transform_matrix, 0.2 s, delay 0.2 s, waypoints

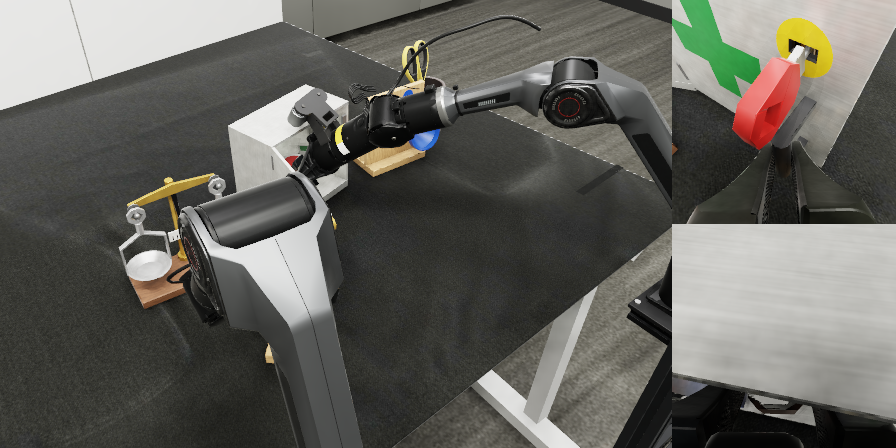R 562 -39 89, 72 25 -65, 33 -94 0, 46. L 368 99 77, 31 -76 -57, -93 -37 0, 11. Camera -143 470 685, 59 -50 -64, -65 -76 -1
right matrix: 0.615 0.332 0.715 0.562 0.220 -0.943 0.248 -0.039 0.757 0.004 -0.653 0.089; gripper: 0.046
left matrix: 0.210 -0.928 0.308 0.368 -0.526 -0.372 -0.765 0.099 0.824 -0.002 -0.566 0.077; gripper: 0.011

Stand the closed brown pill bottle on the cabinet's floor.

right matrix: 0.600 0.339 0.724 0.564 0.218 -0.941 0.260 -0.037 0.770 0.002 -0.639 0.088; gripper: 0.035
left matrix: 0.221 -0.926 0.307 0.371 -0.521 -0.378 -0.765 0.099 0.824 0.009 -0.566 0.077; gripper: 0.005
